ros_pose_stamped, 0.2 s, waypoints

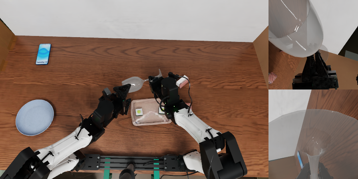R 385 -84 174, 80 40 -44, -34 -30 -89, 7. L 293 20 200, 78 -57 -27, 34 1 94, 95. Camera 1 0 919, 40 0 -92, 2 -100 1
right_pose: {position: {x: 0.3855, y: -0.0838, z: 0.1739}, orientation: {x: -0.747, y: 0.404, z: -0.303, w: 0.432}}
right_gripper: {position: 0.0069}
left_pose: {position: {x: 0.2927, y: 0.0197, z: 0.1999}, orientation: {x: 0.670, y: 0.433, z: 0.217, w: 0.563}}
left_gripper: {position: 0.0946}

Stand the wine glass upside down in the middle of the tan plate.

right_pose: {position: {x: 0.4189, y: -0.0929, z: 0.1993}, orientation: {x: -0.769, y: 0.331, z: -0.399, w: 0.374}}
right_gripper: {position: 0.0000}
left_pose: {position: {x: 0.2688, y: 0.0373, z: 0.2082}, orientation: {x: 0.669, y: 0.433, z: 0.218, w: 0.563}}
left_gripper: {position: 0.0948}
